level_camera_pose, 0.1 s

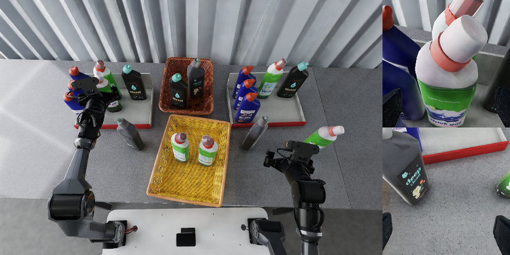R 322 713 238, 11 72 68, 98 4 -19, 97. L -354 712 505, -24 50 83, 96 0 27, 91. Camera 926, 1 90 44, 100 -1 0
R581678310511572568598504481097 L412678376476550583596500527091

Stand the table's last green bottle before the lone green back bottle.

R595673318519565574595507470097 L412678377476550583596500527091
